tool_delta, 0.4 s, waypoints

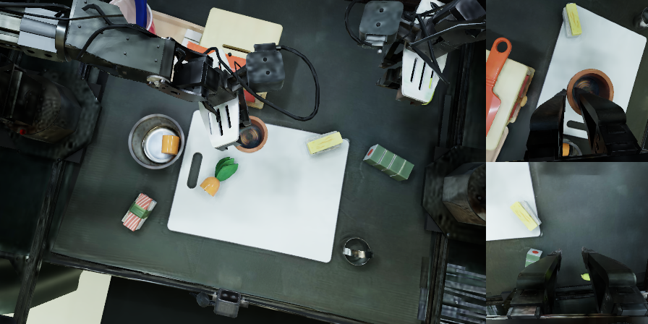R 247 524 220, -19 98 7, 26 -2 96, 27. L 6 543 144, 49 87 -8, 16 -18 -97, 10. Camera 704, 0 99 12, 100 0 0

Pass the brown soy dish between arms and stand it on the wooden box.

R495502507501497501499 L519423441509503483490
